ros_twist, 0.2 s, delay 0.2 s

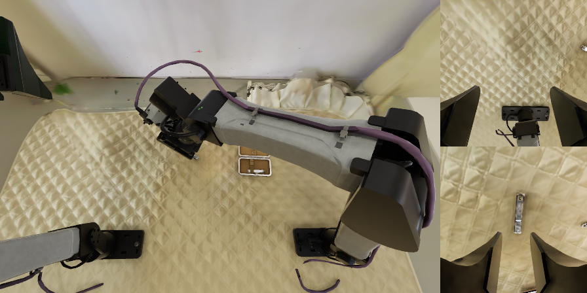R 260 95 80, 18 47 -86, 91 -41 -3, 35. L 276 359 308, 48 0 -88, 1 -100 0, 87. Camera 60 0 563, 39 -1 -92, -1 -100 1

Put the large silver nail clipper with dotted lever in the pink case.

right_twist: {linear: {x: 0.000, y: -0.001, z: -0.081}, angular: {x: -0.01, y: 0.01, z: 0.01}}
right_gripper: {position: 0.035}
left_twist: {linear: {x: 0.000, y: 0.000, z: 0.000}, angular: {x: 0.00, y: 0.00, z: 0.00}}
left_gripper: {position: 0.087}
